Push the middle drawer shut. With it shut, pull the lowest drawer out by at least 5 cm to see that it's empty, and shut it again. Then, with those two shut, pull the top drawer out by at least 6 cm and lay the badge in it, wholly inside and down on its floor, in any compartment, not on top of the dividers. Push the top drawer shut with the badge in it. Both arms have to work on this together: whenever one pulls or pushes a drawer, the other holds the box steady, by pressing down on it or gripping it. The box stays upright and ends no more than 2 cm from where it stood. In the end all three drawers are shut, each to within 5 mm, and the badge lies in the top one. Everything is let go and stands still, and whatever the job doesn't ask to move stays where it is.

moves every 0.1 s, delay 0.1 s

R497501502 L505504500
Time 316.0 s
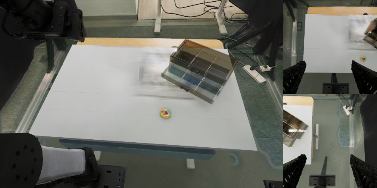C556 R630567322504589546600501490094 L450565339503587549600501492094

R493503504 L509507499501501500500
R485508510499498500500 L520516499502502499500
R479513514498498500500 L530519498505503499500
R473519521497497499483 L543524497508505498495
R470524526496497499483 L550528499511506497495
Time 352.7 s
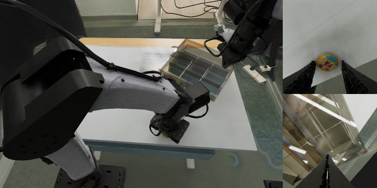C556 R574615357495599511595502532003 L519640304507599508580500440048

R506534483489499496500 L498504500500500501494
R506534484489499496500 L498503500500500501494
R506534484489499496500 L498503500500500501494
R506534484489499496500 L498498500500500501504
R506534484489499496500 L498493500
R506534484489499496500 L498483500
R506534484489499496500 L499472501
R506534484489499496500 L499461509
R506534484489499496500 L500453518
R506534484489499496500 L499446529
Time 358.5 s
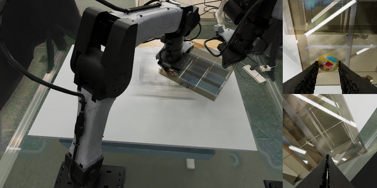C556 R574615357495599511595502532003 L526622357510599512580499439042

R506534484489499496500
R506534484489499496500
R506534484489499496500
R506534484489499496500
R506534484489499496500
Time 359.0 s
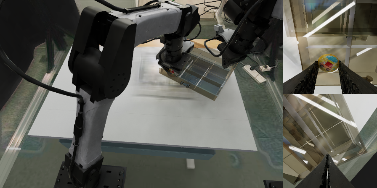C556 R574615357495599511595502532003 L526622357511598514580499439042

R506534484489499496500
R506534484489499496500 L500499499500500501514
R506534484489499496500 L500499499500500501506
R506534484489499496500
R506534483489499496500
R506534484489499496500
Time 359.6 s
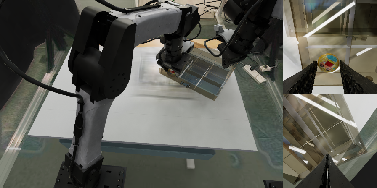C556 R574615357495599511595502532003 L526622357512598514580499439048

R506534484489499496500
R506534484489499496500
R506534484489499496500 L500495501
R506534483489499496500 L500490501
R506534484489499496500 L500483501
R506534484489499496500 L500476500
R506534484489499496500 L498468498501500499500
R506534484489499496500 L495463494503500498500
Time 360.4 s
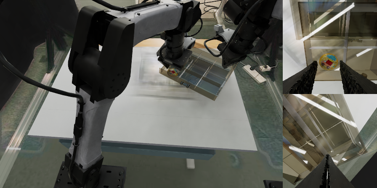C556 R574615357495599511595502532003 L528617359513598516580499439048

R506534484489499496500 L490462486506500495500
R506534483489499496500 L486459480510500492500
R506534484489499496500 L481472473512500490500
R506534483489499496500 L483485474515500488500
R506534483489499496500 L487505478516500487500
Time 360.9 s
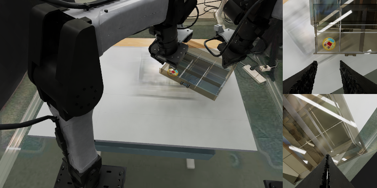C556 R574615357495599511595502532003 L520605349519596523579499439048

R506534484489499496500 L492516484518500486500
R506534484489499496500 L500525495516500488500
R506534484489499496500 L507528504514499490500
R506534484489499496500 L515525515511499492500
R506534484489499496500 L517523518509499493500
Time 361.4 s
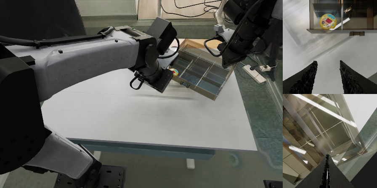C556 R574615357495599511595502532003 L512616338526591533579499439048

R506534484489499496500 L517514520508499494500
R506534484489499496500 L515515517505499496500
R506534484489499496500 L511512513503499497500
R506534483489499496500 L508509509502499498500
R506534484489499496500 L506508506
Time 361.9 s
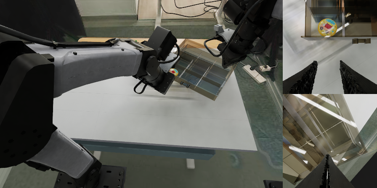C556 R574615357495599511595502532003 L515620342531587538579499439048

R506534484489499496500 L505508505
R506534484489499496500 L504509504
R506534484489499496500 L504509504
R506534484489499496500 L503508503
R506534484489499496500 L503504502
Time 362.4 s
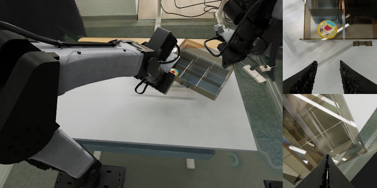C556 R574615357495599511595502532003 L516621343531587538579499439048

R506534484489499496500 L502501502
R506534484489499496500
R506534484489499496500
R506534484489499496500
R506534484489499496500
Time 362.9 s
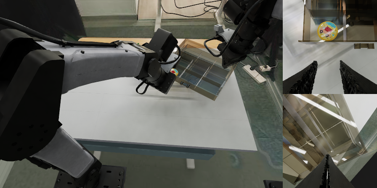C556 R574615357495599511595502532003 L517622344531586539580499439048

R506534483489499496500 L504501504
R506534484489499496500 L507502509
R506534484489499496500 L510501513
R506534484489499496500 L514494518
R506534483489499496500 L513487517504500497500
R506534484489499496500 L510486513504500497500
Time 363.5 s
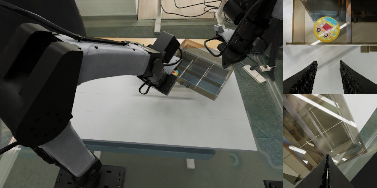C556 R574615357495599511595502532003 L519626346529588537580499439048

R506534484489499496500 L506487509503500498500
R506534484489499496500 L506488508503500498500
R506534484489499496500 L506488508503500498500
R506534484489499496500 L506488507503500498500
R506534484489499496500 L505490506
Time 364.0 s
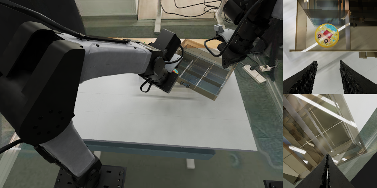C556 R574615357495599511595502532003 L519625347530587538580499440048

R506534484489499496500 L503494503
R506534484489499496500 L501498501
R506534484489499496500
R506534484489499496500
R506534484489499496500 L502499503
R506534484489499496500 L504500506
R506534484489499496500 L508500511
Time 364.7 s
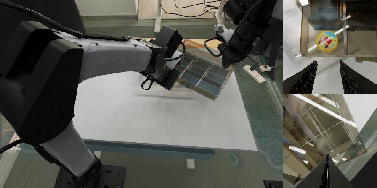C556 R574615357495599511595502532003 L521623349531586540580499440048

R506534484489499496500 L509502512
R506534484489499496500 L512503516
R506534484489499496500 L514503519
R506534484489499496500 L515503521
R506534484489499496500 L514503520
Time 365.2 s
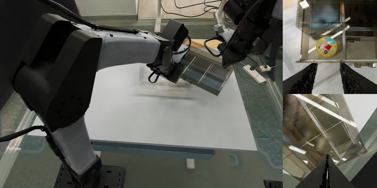C556 R574615357495599511595502532003 L527622356532585541580499440048

R506534484489499496500 L513504519497501502500
R506534484489499496500 L512505518497501502500
R506534484489499496500 L508507514497501503500
R506534484489499496500 L505508509496501503500
R506534484489499496500 L501508505496500503500
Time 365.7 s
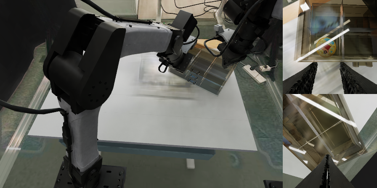C556 R574615357495599511595502532003 L534621366533584542580499440048

R506534483489499496500 L500508503496500503500
R506534483489499496500 L500505503
R506534483489499496500 L500503503
R506534483489499496500 L500502503
R506534483489499496500 L500502503
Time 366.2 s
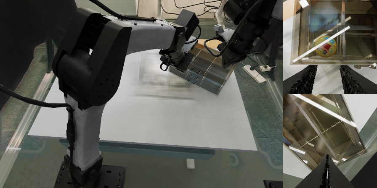C556 R575615357495599511595502532003 L535623366531587539580499440048

R506534483489499496500 L500502503
R506534483489499496500 L500502503
R506534484489499496500 L501501503
R506534483489499496500 L501500502
R506534483489499496500 L502499502
